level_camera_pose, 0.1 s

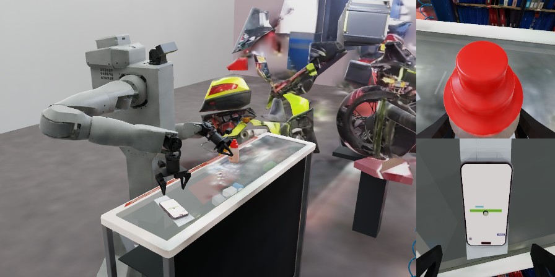R -146 731 1379, -1 100 -1, 84 1 53, 89. L 136 761 1856, 74 52 -42, -49 -1 -87, 53. Camera 837, 0 34 94, 100 0 0
R464683595499600499584501553089 L534690714574552458451499413053

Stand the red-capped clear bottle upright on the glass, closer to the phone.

R464683595499600499585501553090 L531690702570552451443500418049
